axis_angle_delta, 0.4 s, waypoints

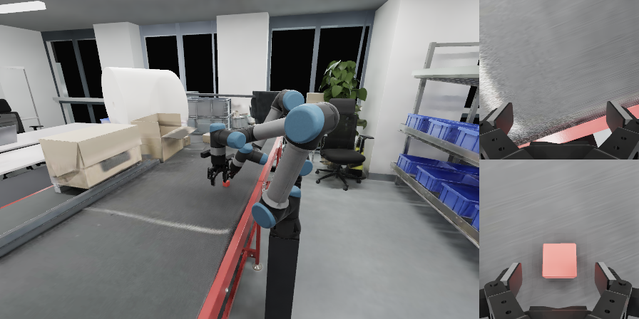R 410 -69 56, 47 -18 -86, -34 -94 0, 68. L 356 253 192, 0 -1 -100, -34 -94 1, 85. Camera -24 1265 701, 24 -91 -34, -97 -26 0

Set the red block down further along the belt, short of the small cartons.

right position: 1.5 -0.6 -2.7; rotation: 0.47 0.83 -0.29 0.1; gripper: 6.4
left position: 0.0 0.0 0.0; rotation: 0.80 -0.27 -0.53 0.1; gripper: 8.5
